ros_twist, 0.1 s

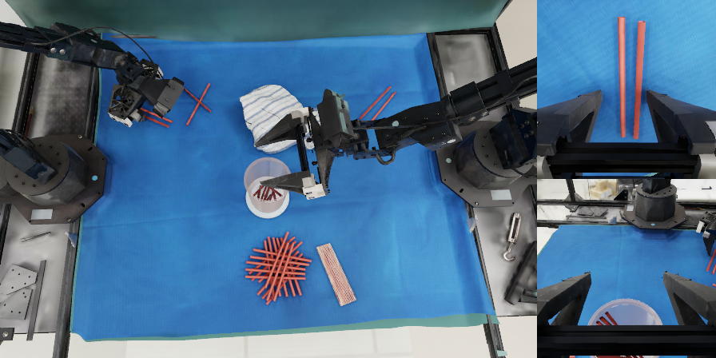R -46 21 209, -9 97 -24, 100 9 -1, 67. L 176 298 14, -1 0 -100, -89 45 1, 41. Camera -271 28 795, 32 -2 -95, -4 -100 1

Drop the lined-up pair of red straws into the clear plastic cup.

right_twist: {linear: {x: 0.000, y: 0.000, z: 0.000}, angular: {x: 0.00, y: 0.00, z: 0.00}}
right_gripper: {position: 0.067}
left_twist: {linear: {x: 0.000, y: 0.000, z: 0.000}, angular: {x: 0.00, y: 0.00, z: 0.00}}
left_gripper: {position: 0.042}
